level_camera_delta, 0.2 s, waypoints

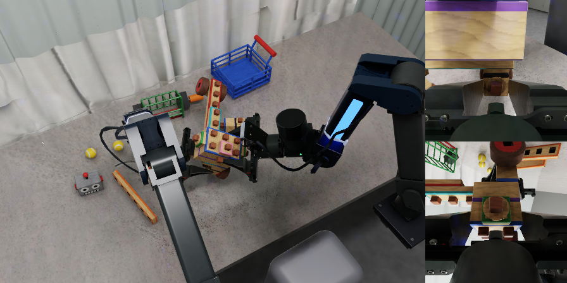R 26 847 597, -94 30 16, -10 20 -98, 63. L -12 929 601, 88 47 -1, -11 19 -98, 31. Camera 1037, 0 81 59, 100 1 0

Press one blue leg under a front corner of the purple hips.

R505511501499502495459 L505492502499498496469
